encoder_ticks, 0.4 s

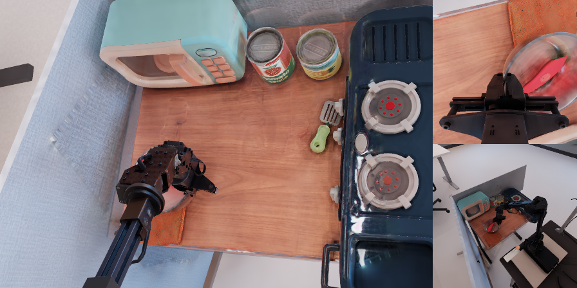R joints 9 9 28 16 52 11, 282 73 63, 0 20 -98, 22 95 20, 6. Camera 148 -256 740, 27 38 -88, 10 -92 -37
2147,2147,2363,2225,2641,2170,6

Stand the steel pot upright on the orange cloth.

2264,2069,2510,2238,2527,2238,0
